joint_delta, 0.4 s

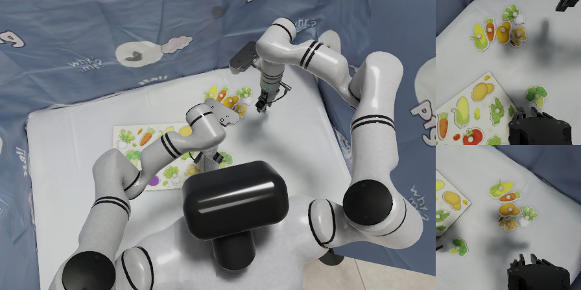R joints 63 84 -130 -63 -103 -90 184, 359 -221 86, -9 -6 -99, 56 -83 0, 22. L joints -64 -126 116 79 140 104 -206, 250 -10 52, 1 -2 -100, -74 -68 0, 22. Camera 39 17 950, 26 -7 -96, -24 -97 0

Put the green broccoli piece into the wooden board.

R498497510540503499518500 L406499534420429448473501
